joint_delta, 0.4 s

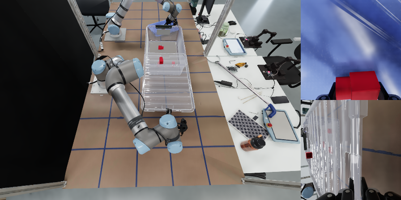R joints 32 -35 38 -37 -62 -72, 535 -747 179, 3 87 -49, -2 -49 -87, 13. L joints -78 -129 -82 -81 109 37, 592 455 28, -41 23 -88, -49 -87 0, 60. Camera 411 -1118 995, 0 49 -87, 100 -1 0

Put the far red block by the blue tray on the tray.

R500500500500500500487 L501500495506501501520
